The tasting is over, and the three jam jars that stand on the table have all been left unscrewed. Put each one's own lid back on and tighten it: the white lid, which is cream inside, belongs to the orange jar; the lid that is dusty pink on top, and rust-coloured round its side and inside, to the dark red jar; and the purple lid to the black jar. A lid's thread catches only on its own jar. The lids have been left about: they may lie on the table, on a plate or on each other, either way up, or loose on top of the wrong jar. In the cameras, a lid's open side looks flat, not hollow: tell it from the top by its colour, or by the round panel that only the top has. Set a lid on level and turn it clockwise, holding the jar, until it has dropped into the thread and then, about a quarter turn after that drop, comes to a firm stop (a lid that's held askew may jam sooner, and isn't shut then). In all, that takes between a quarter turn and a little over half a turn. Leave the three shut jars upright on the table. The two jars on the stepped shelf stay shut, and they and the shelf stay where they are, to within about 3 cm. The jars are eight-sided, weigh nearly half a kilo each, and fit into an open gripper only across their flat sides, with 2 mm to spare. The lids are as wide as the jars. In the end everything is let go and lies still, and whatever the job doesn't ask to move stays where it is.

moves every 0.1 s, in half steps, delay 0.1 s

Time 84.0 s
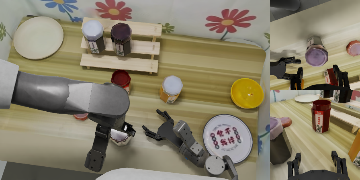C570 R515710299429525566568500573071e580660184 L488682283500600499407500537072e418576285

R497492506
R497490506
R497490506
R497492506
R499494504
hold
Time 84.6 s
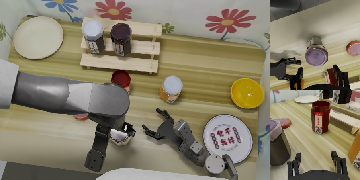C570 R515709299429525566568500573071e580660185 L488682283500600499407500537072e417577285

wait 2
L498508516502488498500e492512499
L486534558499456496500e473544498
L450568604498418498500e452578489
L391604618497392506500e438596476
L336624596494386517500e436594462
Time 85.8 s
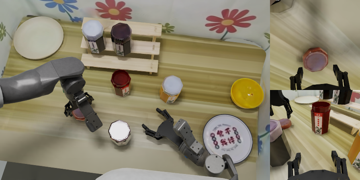C570 R515709300429524566568500573071e580661185 L451711308490599493420488442072e401600277

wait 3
R495500507500504500500e496502501
R481500525500510502500e492506513
R460500546501518504500e488514530
R446502560499522506500e484518545
R434502562499522504500e481520555
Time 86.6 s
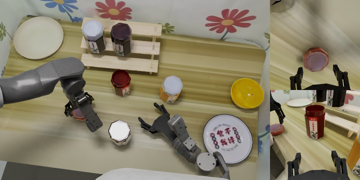C570 R510709309437522575577502564071e578663190 L451711308490599493420488441072e401600277

R433504558498522500500e480518559
R436504547498520498500e480516559
R444506536499516496500e483512555
R457506524501512494500e486508544
R473504512499506494500e492504527
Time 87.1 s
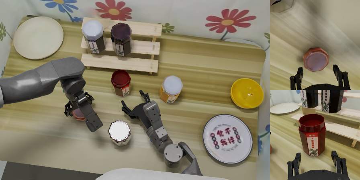C570 R497709321453523585588501548071e574666202 L451711308490599493420488441072e401600277

R486504502e495502511
R496504501
R498504498
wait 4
L500508502
L500516502
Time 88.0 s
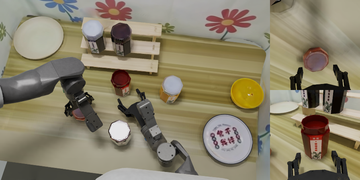C570 R495710321454524585588500548071e573666205 L452711308491599493420488441072e401600277

L500520502
L500520502
L498520502
L498514500e512494512
R497502506e504500516 L500508498e510490511
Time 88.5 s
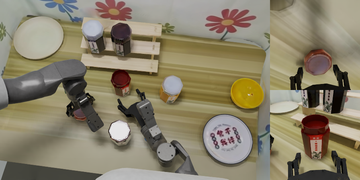C570 R495710321454525585588500548071e572666205 L452716308491599493420488441072e403601278

R494504513500502500500e501502522 L498502502
R493502519
R491504519 L498502502
R491502519500502502500
R493502519 L500502500
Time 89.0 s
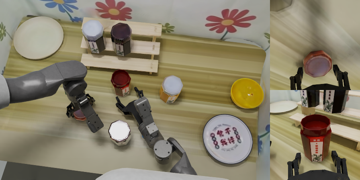C570 R493711325455525586588500547071e571667209 L451716309490599493420488441072e404601279

R493502521 L500504500
R493502521502502500500e498500531 L500504500
R493500519e500500530
R492500513 L500502500
R496500515 L498504498
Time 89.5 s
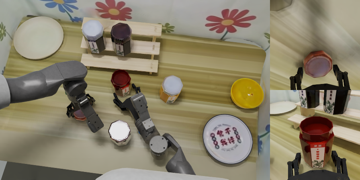C570 R491713328456525586589500546071e569667214 L451717309490599493420488441072e404601279

R494498515 L495506497
R496498513 L495506497
R496498513e505498523 L495504497
R494498513e508498525 L495502497
R496496513 L495502497
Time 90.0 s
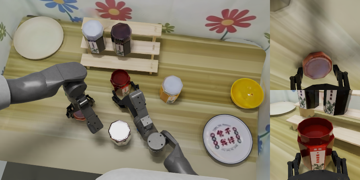C570 R490713331456525586589500545071e569667217 L451718308490599493420488441072e404601279

R497498510 L496502499
R497498508 L498504498
R495496509 L498506498
R495496511 L498508500
R495496511e507496521 L498508500
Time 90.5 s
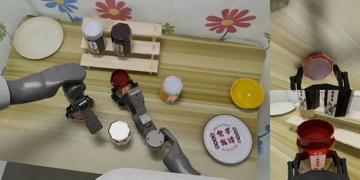C570 R489713333456525586589499546071e568666220 L450719308490599493420488441072e404601279

R497496508e511496523 L500504500
R499496508 L500506500502498498500
R499498508 L500508500505498493500
R501500506 L498504498503500494500
R501498504500502502486 L497504496505500493500
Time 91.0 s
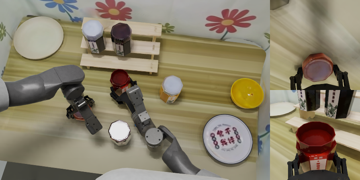C570 R488713334456525586589500546072e569666223 L450720308494600495420492441072e402602277

R501498504500502502486 L500508500509500491500
R501498504500500500488e510496515 L499510496507500489500
R500498502500500500488e512496514 L499504496503500494500
R500498502502500500488 L497500496
hold
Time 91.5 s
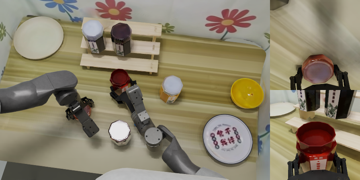C570 R488713335456524586589500545071e570665225 L451721308500600500420500441072e399602274

hold
hold
hold
hold
hold
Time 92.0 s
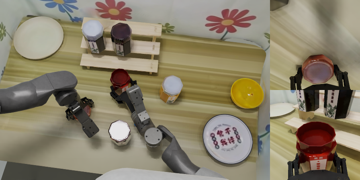C570 R488713335456524587589500545071e570665225 L450721308500600500420500441072e399602274

hold
hold
L500500500500500500485
L500500500500500500485
L500500500500500500488
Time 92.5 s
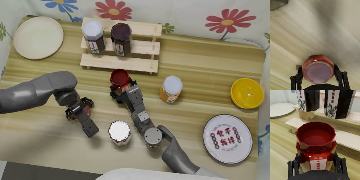C570 R488713335456524587589500545071e570665225 L450721308500600500420500441070e398601273

L500500500500500500488
L500500500500500500488
L500454500
L500408500
L505384505
L507382507
L507382507
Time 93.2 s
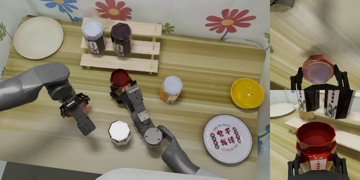C570 R488713335456524587589500545071e570665225 L450701307499600499420499440070e393596267

L505382507
L505428507
L505476509
hold
hold
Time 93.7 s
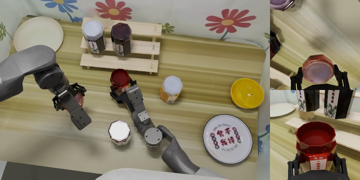C570 R488713335456524587589500545071e570665225 L450687308500600500420500440070e392591264

hold
L507500505498496500490e505498509
L521502523498486498490e523492533
L543504547496474499490e545484562
L562504570496464499490e570478583
L579500586500458500490e590476593
L587498587501456504490e605476588
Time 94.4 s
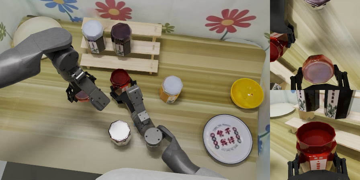C570 R488713335456524587589500545071e570665225 L464687320503600497439499421070e404588277

L592496582503458506490e612478577
L589494570505462505490e606484562
L572494551505470505490e586488540
L544498528503482504490e554494523
L516500512e521498509
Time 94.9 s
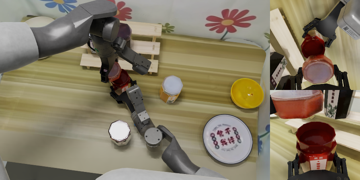C570 R488713335456524587589500545071e570665225 L484685335500600500465500406070e425584291

L501502504
hold
hold
L500504498
L500504498
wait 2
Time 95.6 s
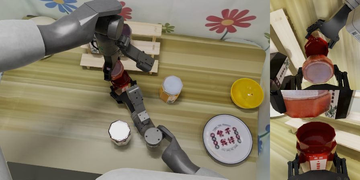C570 R488713335456524587589500545071e570665225 L484685335500600500465500406070e427584292

hold
L506506497
L511510494
L515512494
L516512496500498500490
L516514496
L515514494
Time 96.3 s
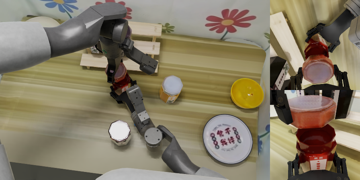C570 R488713335456524587589500545071e570665225 L486688334499600500466499406070e429585293

L515512494500498498490
L510506497
L504510499
L504514501
L504516499
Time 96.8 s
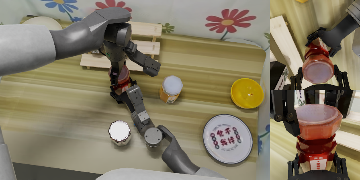C570 R488713335456524587589500545071e570665225 L488691334500600500468500405070e430587294

L502510500
L500508500
L500508500
L502510500
L502510500
